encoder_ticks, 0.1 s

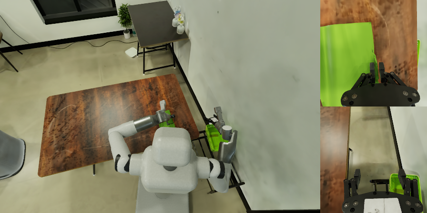R joints -8 24 19 -117 4 55 36, 462 -330 111, 79 20 -58, 26 -97 2, 70. L joints -52 25 70 -102 -127 3 70, 457 -28 71, 46 -30 -84, 21 -88 43, 9. Camera -195 42 1259, 53 2 -85, 6 -100 2
1959,2319,2269,720,2094,2679,2462,70,1459,2331,2845,891,601,2077,2839,9

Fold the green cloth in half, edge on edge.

1959,2319,2269,720,2094,2679,2462,70,1444,2302,2876,933,606,2065,2816,0
